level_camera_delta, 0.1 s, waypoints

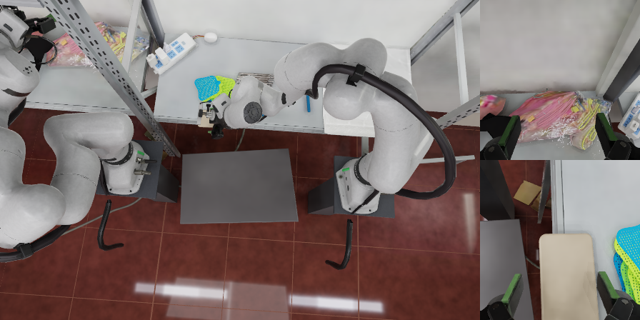R -105 1232 462, -46 86 23, 8 -22 97, 91. L -628 870 678, 7 55 84, 100 -1 -8, 91. Camera 1257, 1 97 23, 100 -1 0

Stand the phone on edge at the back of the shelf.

R519496492525505486501 L500500500
